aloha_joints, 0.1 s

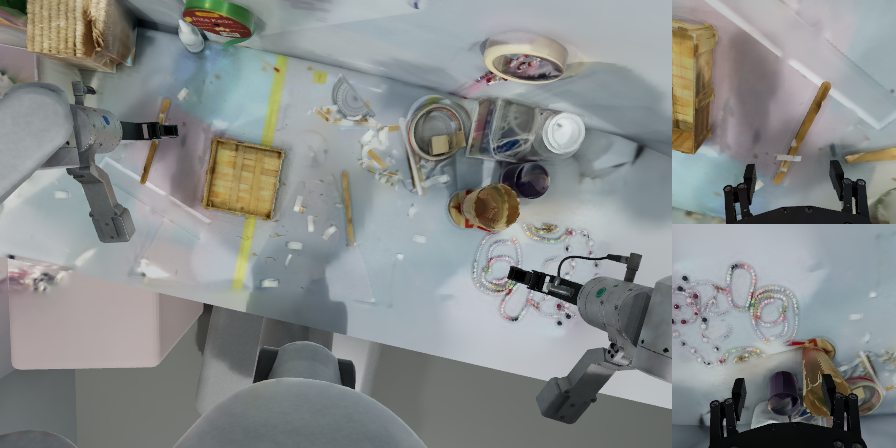R joints 141 83 -148 -133 -7 -39 79, 245 -285 195, -2 -1 -100, 7 100 -2, 70. L joints -39 72 64 -105 40 -37 -56, 338 319 50, 11 -10 -99, -29 95 -13, 71. Camera 300 60 848, -5 -8 -100, 20 -98 6
[-0.673, 1.265, 1.108, -1.836, 0.696, -0.642, -0.974, 1.00, 2.458, 1.454, -2.589, -2.315, -0.129, -0.679, 1.386, 0.99]

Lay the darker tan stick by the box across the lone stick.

[-0.847, 1.218, 1.313, -1.806, 0.756, -0.715, -0.923, 1.00, 2.458, 1.454, -2.589, -2.315, -0.129, -0.679, 1.386, 1.00]
